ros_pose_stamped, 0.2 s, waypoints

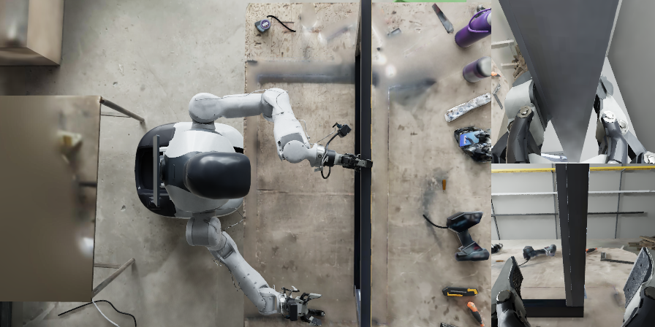R 478 -578 318, 92 -1 40, -1 -100 0, 110. L 579 23 635, 98 -16 8, -8 0 100, 43. Camera 202 8 1964, -2 1 -100, 100 0 -2
right_pose: {position: {x: 0.4782, y: -0.5781, z: 0.3181}, orientation: {x: 0.547, y: -0.004, z: 0.837, w: 0.006}}
right_gripper: {position: 0.1097}
left_pose: {position: {x: 0.5795, y: 0.0229, z: 0.6354}, orientation: {x: 0.518, y: 0.438, z: 0.480, w: 0.557}}
left_gripper: {position: 0.0425}

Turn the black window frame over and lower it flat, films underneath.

right_pose: {position: {x: 0.4963, y: -0.5795, z: 0.3180}, orientation: {x: 0.554, y: -0.007, z: 0.833, w: 0.005}}
right_gripper: {position: 0.0996}
left_pose: {position: {x: 0.5882, y: 0.0306, z: 0.6343}, orientation: {x: 0.515, y: 0.443, z: 0.487, w: 0.550}}
left_gripper: {position: 0.0000}
